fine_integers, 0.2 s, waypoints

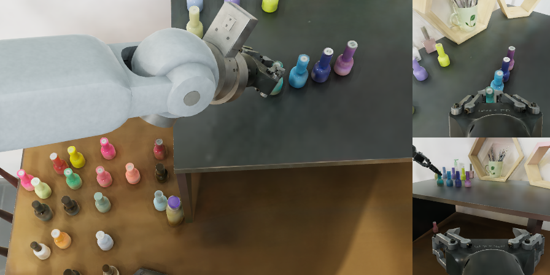R 297 -469 299, 89 36 -28, 38 -93 1, 102. L 542 -154 361, 50 -55 -67, -74 -67 0, 16. Camera 92 -15 986, 46 -2 -89, -5 -100 0
29697,-46928,29883,-23082,-4623,-17296,10180,54170,-15352,36076,23794,-10512,10571,1636

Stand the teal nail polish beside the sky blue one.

29697,-46928,29883,-23082,-4623,-17296,10180,54116,-15398,36084,23725,-10595,10532,3278
